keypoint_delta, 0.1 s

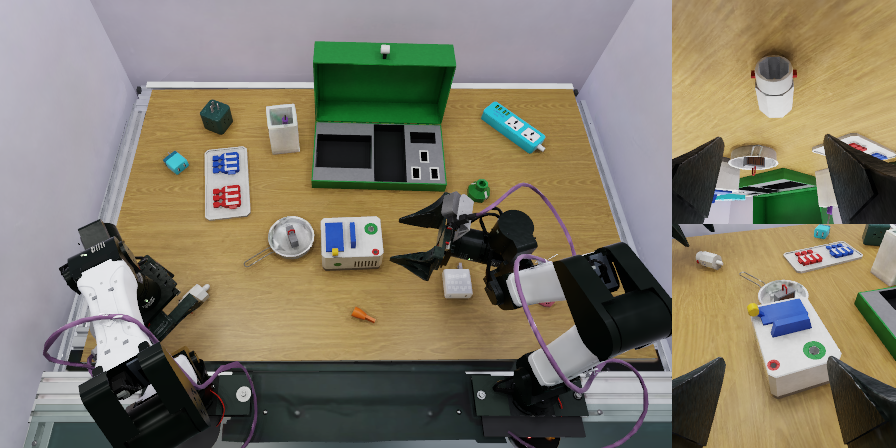R 124 813 431, -97 -1 25, 25 0 97, 82. L -289 869 344, 11 99 12, -75 0 66, 80. Camera 947, 0 87 49, 100 0 0

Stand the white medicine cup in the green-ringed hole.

R500500500499500496501500504 L505531506509500496494500509
